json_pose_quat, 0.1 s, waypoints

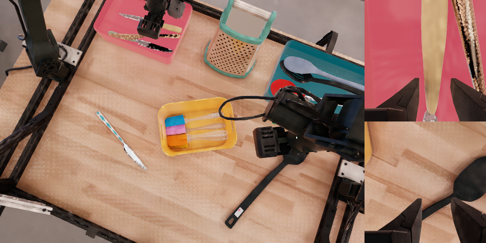R 31 -200 151, 1 -1 -100, 49 -87 1, 24. L 267 243 20, -2 3 -100, -100 -9 2, 27. Camera -102 6 700, 15 6 -99, 39 -92 0
{"right": {"position": [0.031, -0.200, 0.151], "rotation": [0.006, 0.968, 0.253, 0.002], "gripper": 0.024}, "left": {"position": [0.267, 0.243, 0.020], "rotation": [0.004, -0.740, 0.673, 0.016], "gripper": 0.027}}

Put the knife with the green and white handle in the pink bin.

{"right": {"rotation": [0.006, 0.968, 0.251, 0.005]}, "left": {"position": [0.267, 0.243, 0.022], "rotation": [0.006, -0.741, 0.671, 0.015]}}
